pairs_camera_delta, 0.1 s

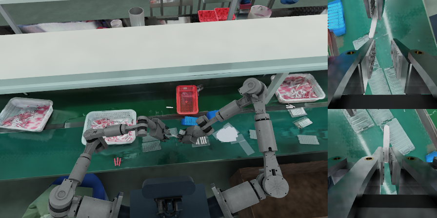R 97 179 1269, -39 21 90, 38 -85 36, 7. L 26 170 1248, 41 37 83, -17 93 -33, 21. Camera 1295, -1 -56 -83

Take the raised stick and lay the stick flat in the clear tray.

R: position x=+33 y=+10 z=+45 rotation rx=-7.0 ry=+11.7 rz=+19.5 grip=-4 | L: position x=+0 y=+0 z=+0 grip=+1
